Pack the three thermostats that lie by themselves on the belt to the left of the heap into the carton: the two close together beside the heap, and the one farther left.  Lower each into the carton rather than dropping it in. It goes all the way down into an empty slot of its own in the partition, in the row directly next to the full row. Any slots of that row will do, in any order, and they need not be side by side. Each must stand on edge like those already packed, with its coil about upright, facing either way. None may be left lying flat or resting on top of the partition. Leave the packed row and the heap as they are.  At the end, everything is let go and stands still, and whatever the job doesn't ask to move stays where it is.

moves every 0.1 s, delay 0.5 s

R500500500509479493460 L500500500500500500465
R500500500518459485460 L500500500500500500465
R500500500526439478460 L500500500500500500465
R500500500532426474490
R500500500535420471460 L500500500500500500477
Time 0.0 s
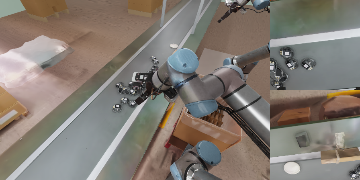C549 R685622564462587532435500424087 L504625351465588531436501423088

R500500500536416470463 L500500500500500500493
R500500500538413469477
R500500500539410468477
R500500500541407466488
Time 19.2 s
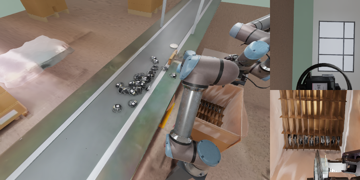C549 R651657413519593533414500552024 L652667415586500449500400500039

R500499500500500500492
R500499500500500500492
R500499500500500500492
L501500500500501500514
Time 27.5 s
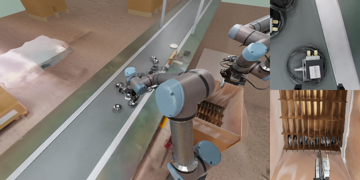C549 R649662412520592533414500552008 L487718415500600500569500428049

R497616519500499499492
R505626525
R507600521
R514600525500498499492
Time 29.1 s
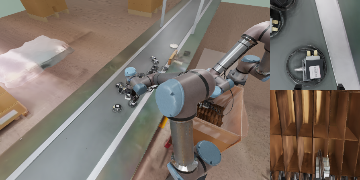C549 R651751428520592532413502549008 L487718415500600500569500428049

hold
hold
hold
R501504500
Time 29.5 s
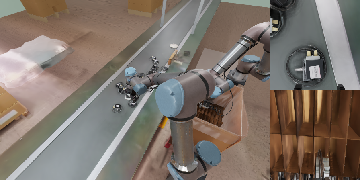C549 R651752429520592532413502549008 L487718415500600500569500428049

R501508500
R501510500
R500512500
R500514500
R500515500
R500513500
R500511500
R500509500
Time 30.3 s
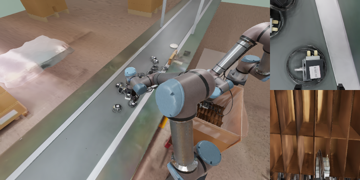C549 R651754429521592532413502549008 L487718415500600500569500428049

R500509500
R500508500
R500510500
R500512500
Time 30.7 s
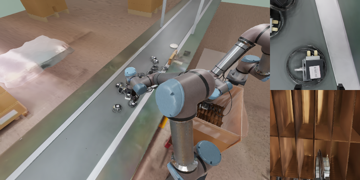C549 R652757429521592532413502549008 L487718415500600500569500428049

R500514500
R500515500
R499515500
R499514499
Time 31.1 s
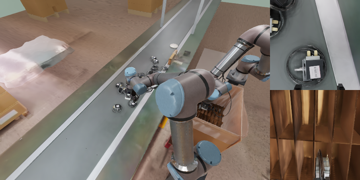C549 R652759429521592532413502549008 L487718415500600500569500428049

R499513499
R499512499
R499511499
R499509499
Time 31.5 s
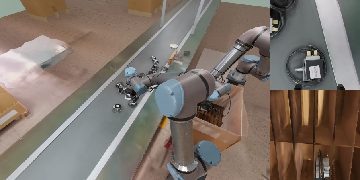C549 R652763429521592532413502549008 L487718415500600500569500428049

R498508499
R498507499
R498507499
R499506499
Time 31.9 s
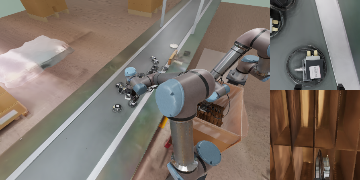C549 R652766429521592532413502549008 L487718415500600500569500428049

R499506499
R499505499
R499505499
R498504499
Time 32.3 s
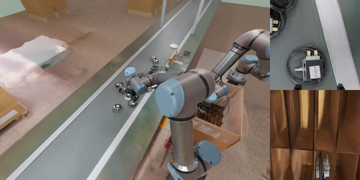C549 R652768429521592532413502549008 L487718415500600500569500428049

R498504499
R498504499
R499503499
R499503499
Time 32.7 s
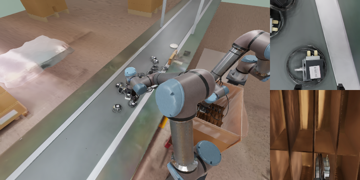C549 R652769429521592532413502549008 L487718415500600500569500428049

R499503499
R499503499
R499503499
R499504499
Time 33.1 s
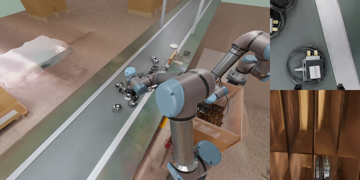C549 R652770429521592532413502549008 L487718415500600500569500428049

R498503499
R498502499
R498501499
hold
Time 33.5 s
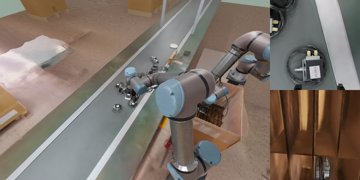C549 R652771429521592532413502549008 L487718415500600500569500428049

hold
hold
hold
hold
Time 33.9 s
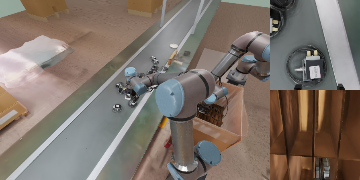C549 R652772429521592532413502549008 L487718415500600500569500428049

R500500500499500500516
R500500500499500500516
R501499500499500500516
R501498500500500500516
R501487500500500500507
R500475500
R501455497
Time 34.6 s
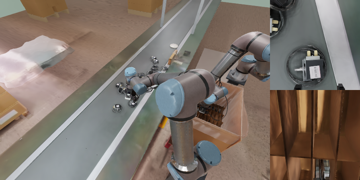C549 R651772429520593532413502549008 L487718415500600500569500428049

R501438494
R502425490
R502417488
R502413487
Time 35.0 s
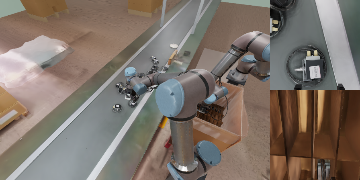C549 R651770429520593532413502549024 L487718415500600500569500428049

R502411486
R502410486
R502409486501501501500
R502431489
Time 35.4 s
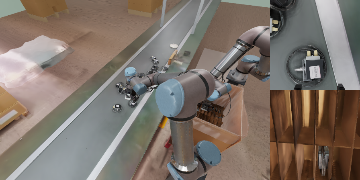C549 R652756428521593532413502549023 L487718415500600500569500428049

R502431489
R502429489
R502422488
R502416487
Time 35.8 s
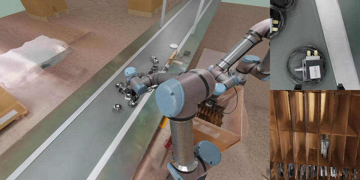C549 R652735424521593532413502549023 L487718415500600500569500428049

R502412486
R502410486
R502409486500501501500
R502431490
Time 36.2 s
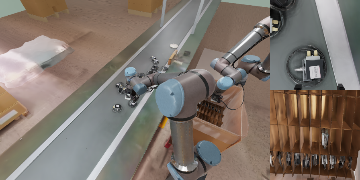C549 R652718422520592532413502550023 L487718415500600500569500428049

R502430490
R502429489
R502422488
R502416487
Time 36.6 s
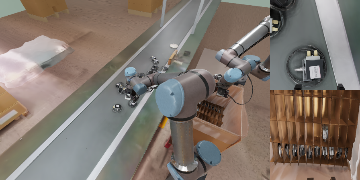C549 R653697418520592532413501550023 L487718415500600500569500428049

R503412486
R503410486500501501500
R503409486
R503431490
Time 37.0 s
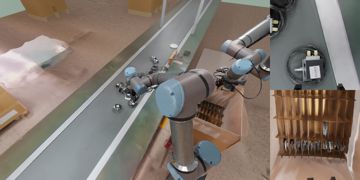C549 R653680416520593532414501550023 L487718415500600500569500428049

R502452493
R502473496
R501487498
R501494499
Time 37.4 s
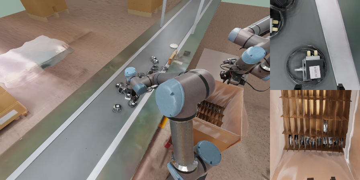C549 R653659412520593532414501551023 L487718415500600500569500428049

R501497499
hold
hold
hold
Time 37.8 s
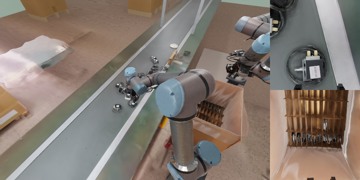C549 R654648411519593532414500551023 L487718415500600500569500428049

hold
hold
L502518506500499500500
L505552514500496500500
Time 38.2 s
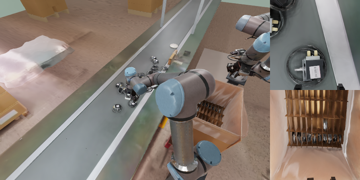C549 R654647411519593532414500551023 L487718415500600500569500428049

L507570518500495500500
L506562515500495500500
L505545510500496500500
L503526505
L502513503
L501507501
L501503501
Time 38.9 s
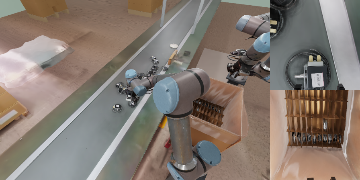C549 R654647411519593532414500551023 L488730418500600500571500430049

hold
hold
hold
hold
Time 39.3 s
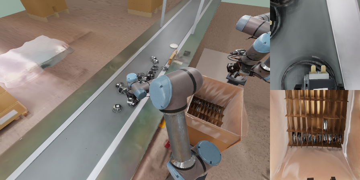C549 R654647411519593532414500551023 L489736419500600500572500431049

hold
L500499499500501500460
L500499499500501500460
L500499499500500500460
hold
L500501499499500500462
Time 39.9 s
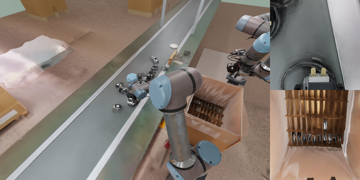C549 R654647411519593532414500551023 L489736419500600500573500431049

L500501499499500500462
L500501499499500500462
hold
hold
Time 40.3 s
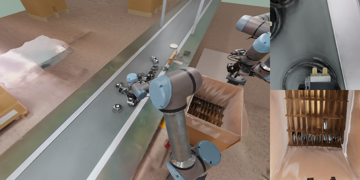C549 R654647411519593532414500551023 L489736420500600500572500431039

hold
hold
hold
hold
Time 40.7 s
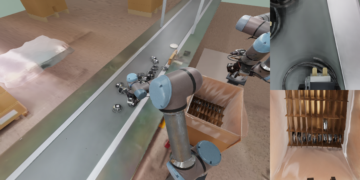C549 R654647411519593532414500551023 L489736420500600500572500431039

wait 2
L500488499
L500476499
L512462500498496497490
L522450504497493495490
L534444505495489492490
L541442506494487490490
L545440506493486490490
L547440506493485489490
L548439506492485489490
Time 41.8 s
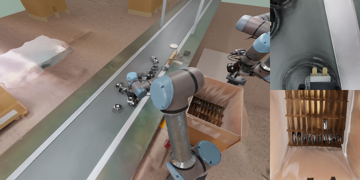C549 R654647411519593532414500551023 L491731419501600498573498432039

L548439506492485489490
L536453505494489492490
L525467504496492495490
L514480503498495497490
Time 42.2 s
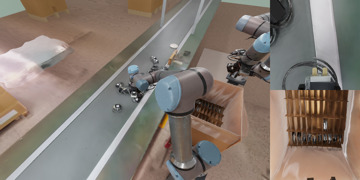C549 R654647411519593532414500551023 L501717420510599493579488440039

L507489502
L503493502
L501495502
L500497502
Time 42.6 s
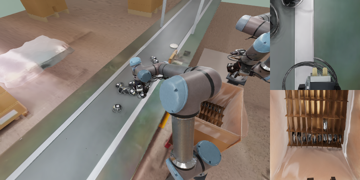C549 R654647411519593532414500551023 L511705421519597488584477451039

L499498502
hold
hold
hold
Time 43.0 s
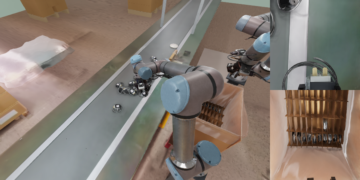C549 R654647411519593532414500551023 L513703421521597488585476453039

hold
hold
L501501499
L506502499499499499490
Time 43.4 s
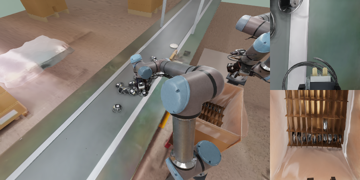C549 R654647411519593532414500551023 L513702422521597488585476453039

L513502499497496497490
L523503499495493496490
L534503498492490493490
L544503498489486492490
L553502497485483491490
L562500497482480490490
L569498496479478489490
L576495494475475489490
L582492492471473489490
